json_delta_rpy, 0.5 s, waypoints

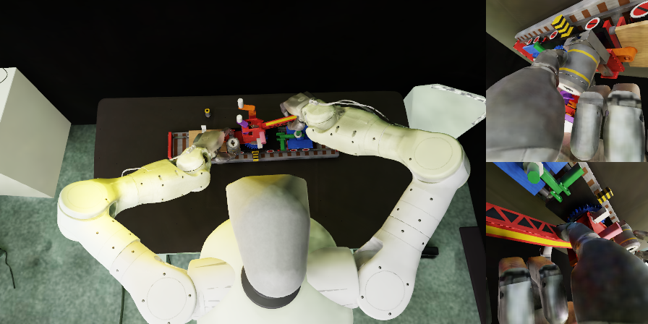R 516 -115 184, 3 17 -98, -100 -7 -4, 13, tips -28 -86 195, -26 -105 196, -15 -76 99, 4 -80 92, 22 -87 79. L 452 76 141, 7 -51 -86, 99 12 1, 41, tips -37 80 196, -36 132 197, -12 79 97, 5 80 91, 24 86 80. Camera 3 52 1301, 32 -1 -95, -7 -100 -1

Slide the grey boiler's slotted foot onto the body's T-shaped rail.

{"right": {"position": {"x": 0.1, "y": -0.3, "z": 0.0}, "rotation": {"roll": 0.0, "pitch": 0.0, "yaw": -0.1}, "grip": 0.04, "thumb": {"thumb_x": 0.0, "thumb_y": 0.3, "thumb_z": 0.2}, "index": {"index_x": 0.0, "index_y": 0.2, "index_z": -0.1}, "middle": {"middle_x": 0.1, "middle_y": 0.1, "middle_z": 0.1}, "ring": {"ring_x": 0.0, "ring_y": 0.1, "ring_z": 0.1}}, "left": {"position": {"x": 4.6, "y": 0.0, "z": 0.0}, "rotation": {"roll": -0.1, "pitch": 0.2, "yaw": -0.1}, "grip": 0.29, "thumb": {"thumb_x": -0.3, "thumb_y": -0.7, "thumb_z": 0.2}, "index": {"index_x": 0.3, "index_y": -0.8, "index_z": -0.1}, "middle": {"middle_x": 0.1, "middle_y": -0.1, "middle_z": 0.1}}}
